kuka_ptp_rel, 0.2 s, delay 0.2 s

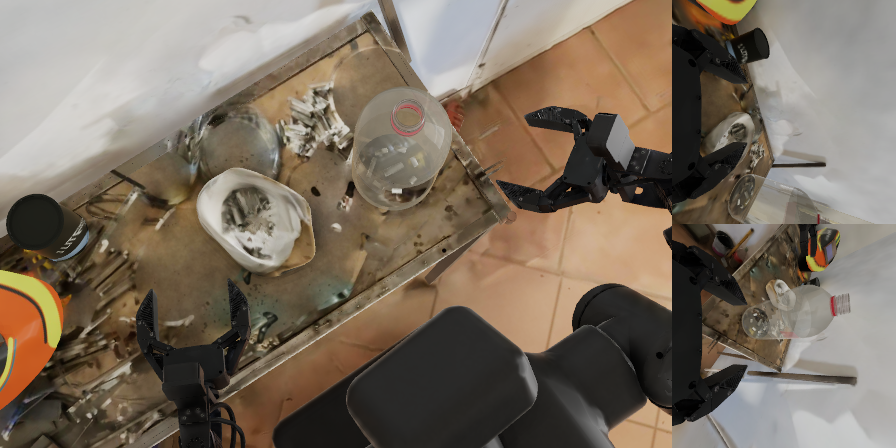R joints 56 -23 -48 -147 -32 35 44, 287 -318 165, 69 47 -56, 54 -84 -5, 103. L joints 42 24 6 -149 17 26 -8, 372 162 170, 87 -39 -30, -42 -91 -1, 103. Camera 150 61 1350, 15 -9 -98, -54 -84 0

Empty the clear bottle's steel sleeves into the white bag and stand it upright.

R: PTP_REL {A1 -2.14, A2 -4.11, A3 0.61, A4 3.68, A5 -0.30, A6 -1.92, A7 3.34}
L: PTP_REL {A1 -3.55, A2 2.60, A3 -1.40, A4 0.12, A5 1.12, A6 2.37, A7 -2.49}
